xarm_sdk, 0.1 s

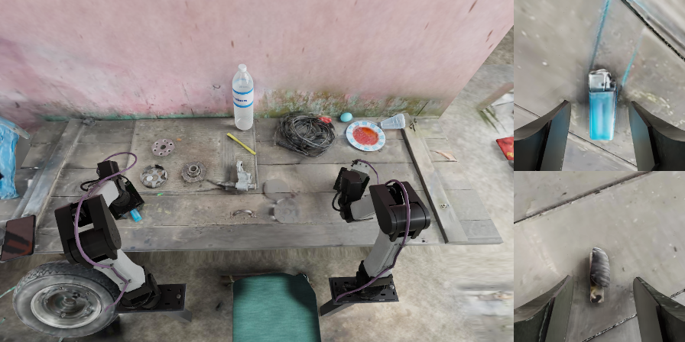R 397 -380 19, 82 -42 -39, -45 -89 2, 54. L 301 457 17, 27 20 -94, 60 -80 0, 54. Camera -160 27 977, 54 -3 -84, -4 -100 1
right.set_servo_cartesian([397.1, -379.6, 19.0, 177.0, -67.0, -23.8])
right.set_gripper_position(532)
left.set_servo_cartesian([300.6, 456.8, 16.6, -180.0, -19.5, 36.5])
left.set_gripper_position(530)

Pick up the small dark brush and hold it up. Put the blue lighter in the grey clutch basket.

right.set_servo_cartesian([397.0, -379.5, 19.0, 177.1, -66.9, -23.9])
right.set_gripper_position(495)
left.set_gripper_position(493)
